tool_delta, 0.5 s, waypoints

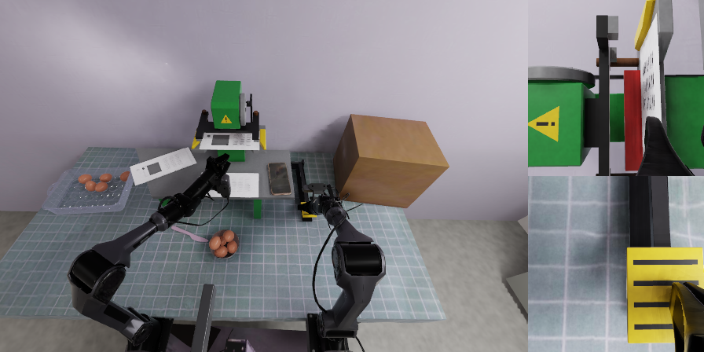R 224 808 485, -1 88 47, 100 0 2, 0. L -117 589 543, 50 0 87, 0 100 0, 32. Camera 893, 2 78 63, 100 -3 0

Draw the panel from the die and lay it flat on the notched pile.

R500500500 L487498518500500499501
